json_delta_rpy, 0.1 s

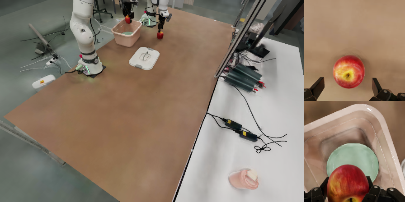R -36 83 188, 3 -7 -100, 98 -21 5, 68. L 248 281 91, 0 0 -100, 13 -99 0, 88. Camera 856 -1156 868, -24 55 -80, 88 47 6

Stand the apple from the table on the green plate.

{"right": {"position": {"x": 0.9, "y": -8.0, "z": -12.3}, "rotation": {"roll": -0.8, "pitch": -0.5, "yaw": 0.0}, "grip": 0.32}, "left": {"position": {"x": 0.1, "y": 0.5, "z": -7.7}}}
